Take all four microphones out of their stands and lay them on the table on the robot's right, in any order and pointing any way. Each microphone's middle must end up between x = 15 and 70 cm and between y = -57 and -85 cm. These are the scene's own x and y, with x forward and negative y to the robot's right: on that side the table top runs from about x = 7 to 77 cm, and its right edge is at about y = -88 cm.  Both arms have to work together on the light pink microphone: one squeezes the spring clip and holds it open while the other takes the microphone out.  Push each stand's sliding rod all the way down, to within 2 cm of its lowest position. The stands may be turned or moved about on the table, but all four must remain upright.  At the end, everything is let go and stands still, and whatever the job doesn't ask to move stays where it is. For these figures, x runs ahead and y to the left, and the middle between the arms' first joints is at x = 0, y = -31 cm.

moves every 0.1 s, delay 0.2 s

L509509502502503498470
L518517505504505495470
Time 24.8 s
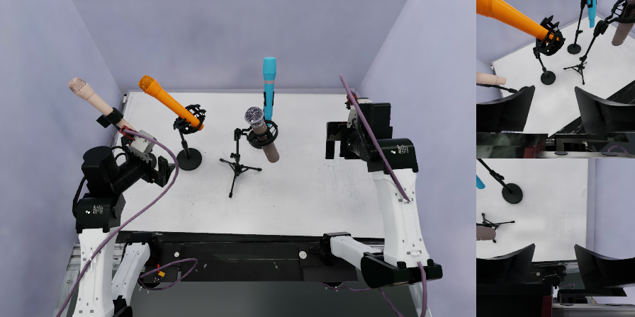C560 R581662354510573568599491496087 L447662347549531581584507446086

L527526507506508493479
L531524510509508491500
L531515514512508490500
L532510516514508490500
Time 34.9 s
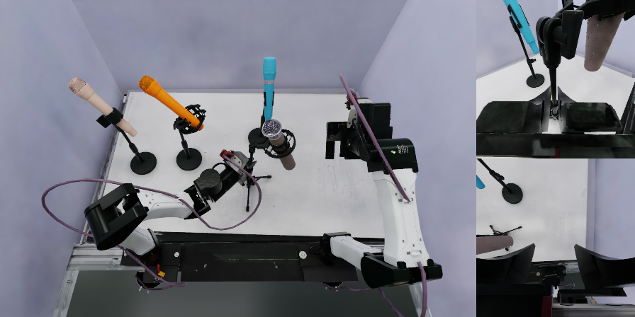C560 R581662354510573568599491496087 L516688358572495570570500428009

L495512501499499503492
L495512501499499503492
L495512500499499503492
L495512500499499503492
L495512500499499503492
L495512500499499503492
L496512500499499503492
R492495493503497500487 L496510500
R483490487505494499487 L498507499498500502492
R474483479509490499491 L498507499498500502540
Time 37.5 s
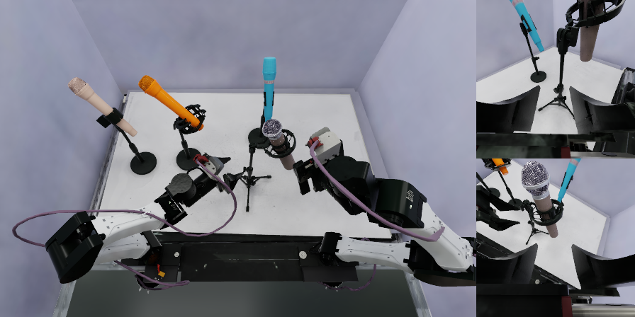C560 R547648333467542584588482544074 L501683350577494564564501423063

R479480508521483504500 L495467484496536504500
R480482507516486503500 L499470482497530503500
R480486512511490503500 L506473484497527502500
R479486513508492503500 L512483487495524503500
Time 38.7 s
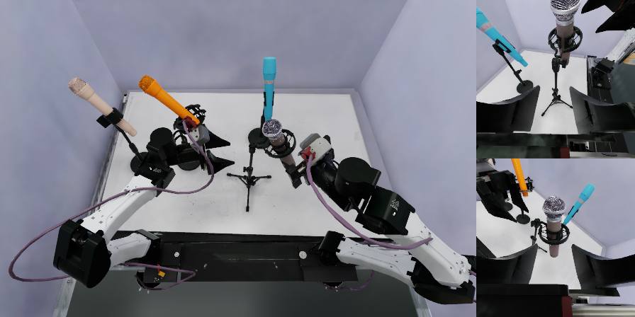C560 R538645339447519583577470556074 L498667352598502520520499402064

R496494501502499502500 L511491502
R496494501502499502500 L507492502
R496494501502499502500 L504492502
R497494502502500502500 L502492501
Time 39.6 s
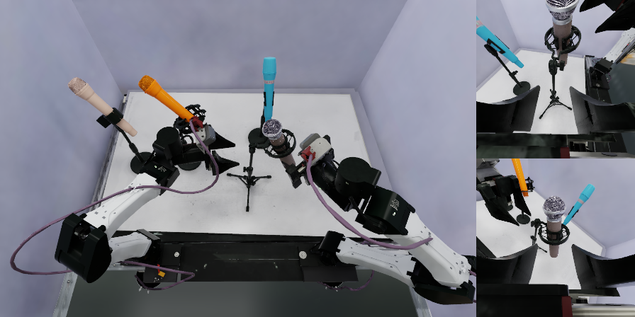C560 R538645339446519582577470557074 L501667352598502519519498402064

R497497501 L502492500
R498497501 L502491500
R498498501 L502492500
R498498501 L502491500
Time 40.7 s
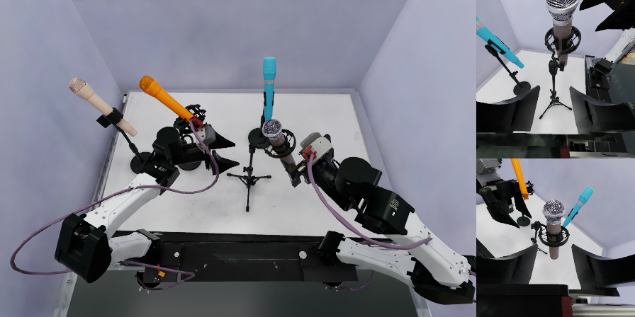C560 R538644339446516583577470556074 L501667352598502519519498402064

L502495500
L502495500
L502495500
L502496500
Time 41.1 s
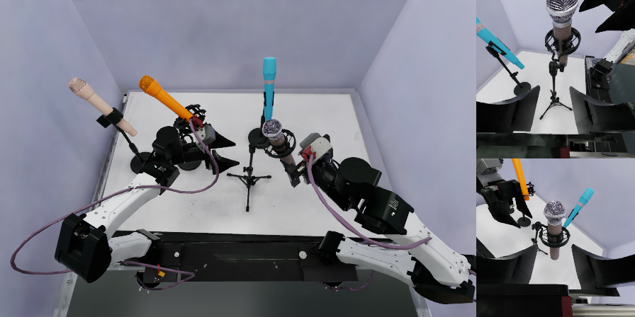C560 R537643339445516582577471557074 L501666352598502519519498402064

L502496500
L501497500
L501498500
L501498500
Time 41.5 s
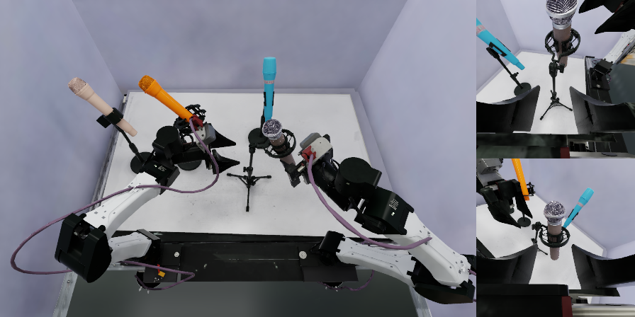C560 R537643339446516582577471557074 L502666352598502518518499402064

R495501508 L511496501
R489502516 L521493503501501500500
R480504527 L532491506
R473506534 L538492509
R469505535500497501500 L534494510
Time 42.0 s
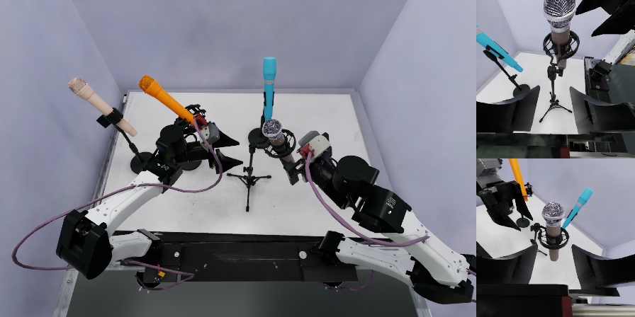C560 R536644342448516584578470555074 L506665352599502517517499401064

R469501534501496502500 L528496510
R474497527502495503500 L515496508502498499500
R478493522503495504500 L506494507503498499500
R486487512503496505500 L500497503503498499460
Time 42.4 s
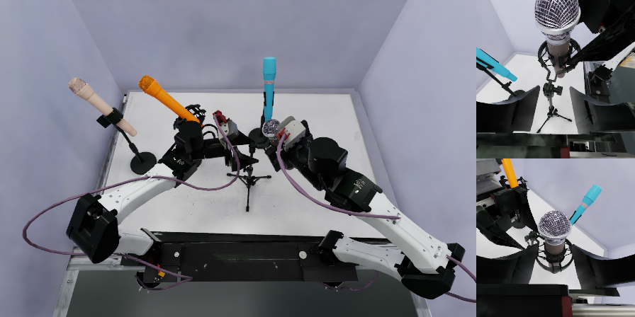C560 R528650354450521584578469554074 L517665353599503515515498401064

R492486505503497504500 L497499500503499498460
R498487499503497504460 L497499500503499498460
R501488496503497503460 L497499499503500498464
R502489496503497503460 L497499499503500499464
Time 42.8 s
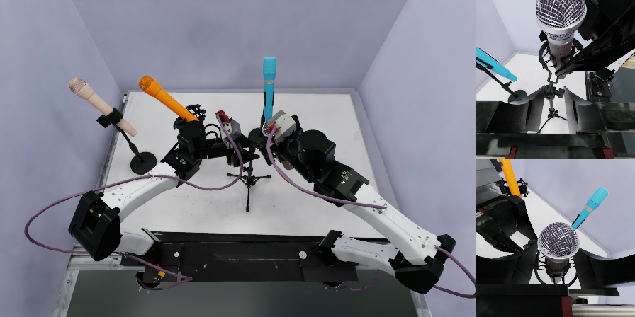C560 R524651359448521583577470556069 L518665354599503517517497401037

R501490495502497502460 L497499499502500499464
R501490496502497502460 L497499499
R501490496502497502460 L497499499
R500480496504497504490 L496509499499500501490
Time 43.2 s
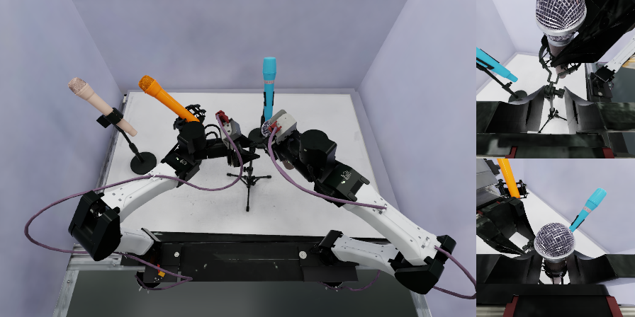C560 R524650359449520583578470555044 L518665354599503517517498401037

R498471496506497506490 L496518498496500504490
R493458496507497507490 L496528498493500506490
R489445497507497508490 L495537497490500509490
R483432497507497508490 L495537497490500509490
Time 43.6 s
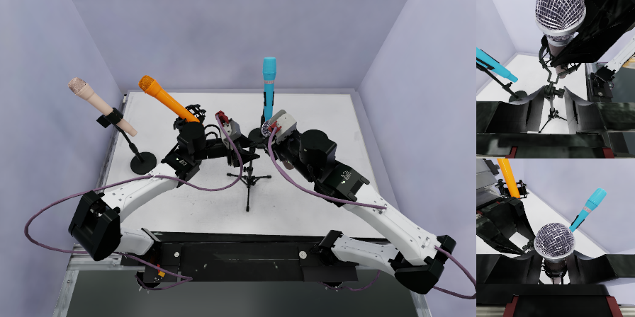C560 R524650359449520583578470555044 L518665354599502517517498401037

R479421497508497510490 L495537497489500509490
R483425496509496514490 L496539496489500509490
R487429494511496518490 L497541496490500510490
R485419493512496522490 L499543495490501511490
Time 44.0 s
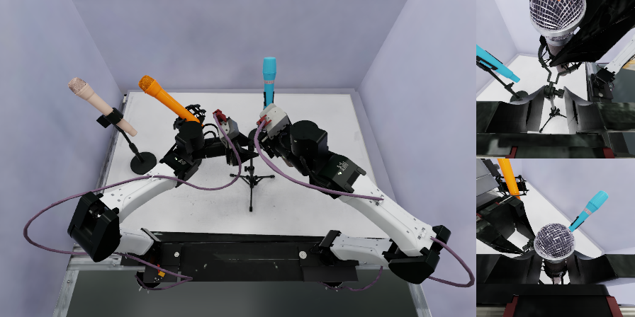C560 R522648360452529583575464556044 L517664354598501518518498402037

R485419493512496522490 L499543495490501511490
R485420493512495523490 L499543495490501511490
R487422493514495526490 L499545495491501511490
R488422493514495527490 L499545495491501511490
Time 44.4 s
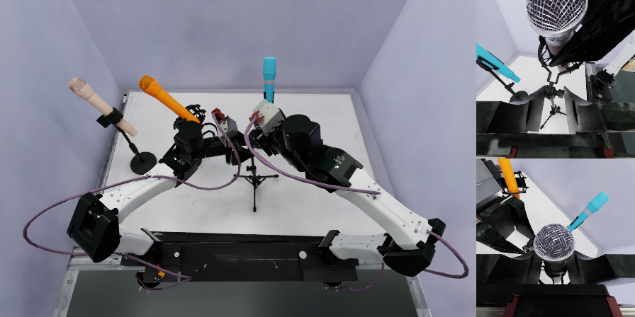C560 R520647360455534583573461556045 L516663354598500518518497402036

R488422493514495527490 L499545495491502512490
R488422493514495527490 L499545495491502512490
R488422493514495527490 L499545495491502511490
R488422493514495527490 L499545495491501512490
R488423493514495527490 L499546496491501512490
R488426495514495527490 L498547496490501512490
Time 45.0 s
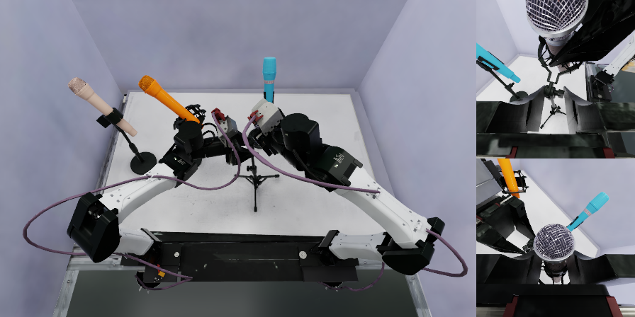C560 R520647360455534582573461556045 L517663354598500519519497402036

R483420497513495525460 L499549496489501513490
R483423498513496525460 L499551497489501513490
R483424499513496525460 L499551498489501513490
R485429500514497527490 L499556499489500514490
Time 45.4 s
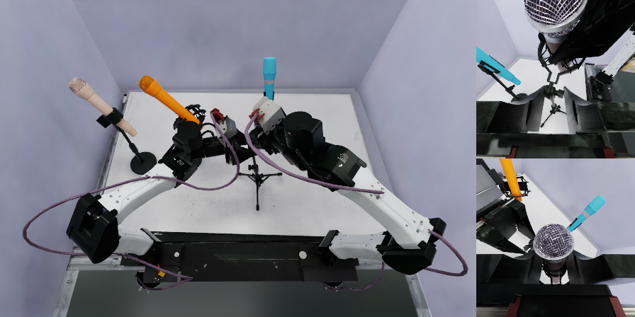C560 R520643359454533582573461557043 L517661354598497517517499402036

R479419502514497527490 L500558499488500515490
R479419502514497527490 L500559499488500515490
R480421502514497528490 L499559500488500515490
R482425502515498530490 L500563500488501516490
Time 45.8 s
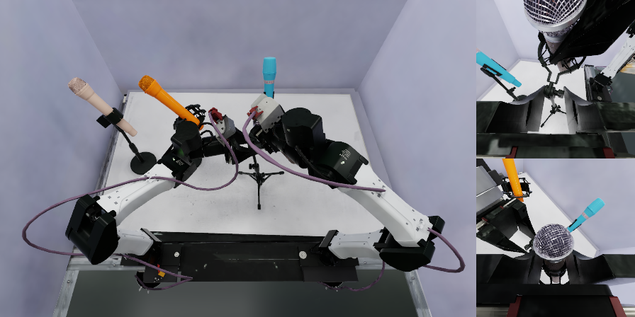C560 R519641358453536581571460558042 L516659353598495517517499402036

R484427504513499525460 L500559500488500515490
R484427504513499525460 L500560500488500515490
R484428504513499525460 L499560500487500516490
R485429504514499527490 L499562499487501517490
